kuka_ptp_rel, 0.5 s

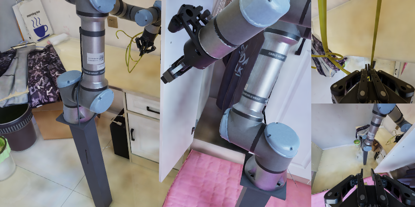R joints 76 -60 -98 -114 51 91, -166 -86 601, 17 61 -77, 96 -26 1, 30. L joints -99 -101 -110 -67 110 -11, 474 320 249, -6 36 -93, 0 -93 -36, 6. Camera -686 -273 974, 70 30 -65, 40 -92 0

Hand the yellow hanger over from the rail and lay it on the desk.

L: PTP_REL {A1 11.64, A2 -15.24, A3 10.83, A4 -3.97, A5 -5.06, A6 12.16}
L: GRIP(0.1)
